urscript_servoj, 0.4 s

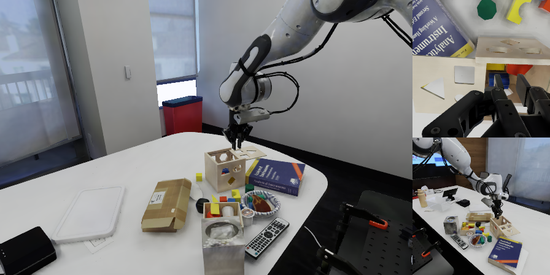R joints -14 42 -7 -97 5 144 1, 651 -253 205, 8 -5 -100, 45 89 -1, 23. Camera 158 544 616, 59 -72 -37, -78 -63 -3
servoj([-0.2508, 0.7354, -0.1297, -1.6871, 0.0951, 2.5187, 0.0239])
rq_move(189)

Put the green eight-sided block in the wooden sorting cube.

servoj([-0.2835, 0.6277, -0.1043, -1.9061, 0.0834, 2.5763, -0.1518])
rq_move(92)
